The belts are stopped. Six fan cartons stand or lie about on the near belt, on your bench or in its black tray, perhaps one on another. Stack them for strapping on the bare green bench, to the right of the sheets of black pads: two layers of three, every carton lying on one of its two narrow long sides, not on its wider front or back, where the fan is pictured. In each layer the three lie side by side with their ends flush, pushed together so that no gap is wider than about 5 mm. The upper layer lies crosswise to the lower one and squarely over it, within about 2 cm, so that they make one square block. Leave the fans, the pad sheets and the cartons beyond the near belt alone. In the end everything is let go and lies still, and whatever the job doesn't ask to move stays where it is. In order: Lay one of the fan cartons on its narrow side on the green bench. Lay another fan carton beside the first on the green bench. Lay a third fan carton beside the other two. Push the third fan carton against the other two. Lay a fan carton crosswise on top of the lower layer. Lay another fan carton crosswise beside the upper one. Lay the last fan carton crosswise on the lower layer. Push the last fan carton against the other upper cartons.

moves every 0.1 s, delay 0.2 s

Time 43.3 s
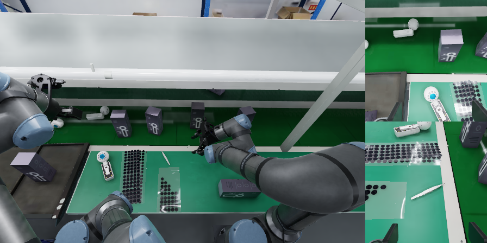C548 R512697383428569505500492600088 L390629366496587548600502504087

R433500599500517516500
R431505592500516518500
R433509583499515519500
R437512571499513519500
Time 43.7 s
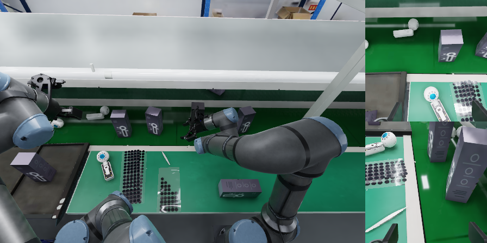C548 R498696406422561516515492599088 L390629366496587548600502504087

R445514557498510518500
R455514543498508515500
R467511530499505511500
R479508519499503507500
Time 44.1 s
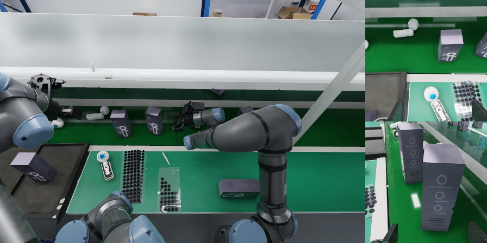C548 R482699424416549525527497596088 L390629366496587548600502504087

R487505511500502504500
R493502506
R497501503
R499500502
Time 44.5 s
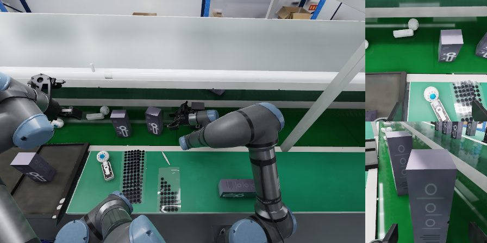C548 R476701430414543527530500595088 L390629366496587548600502504087

hold
hold
hold
R494501502
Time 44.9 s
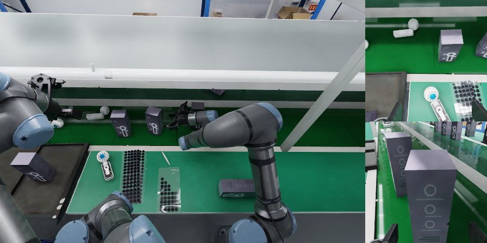C548 R475701430414542528531500595088 L390629366496587548600502504087

R489503503
R484505504
R480506504
R479507505
R478508505
R479509506
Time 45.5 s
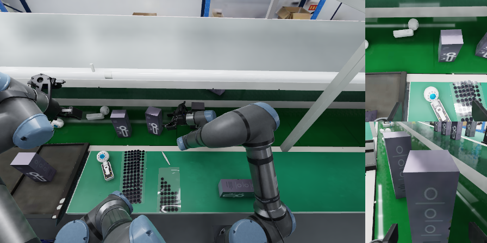C548 R472702431414542528531500595088 L390629366496587548600502504087

R479509506
R479510507
R479510507
R481509506
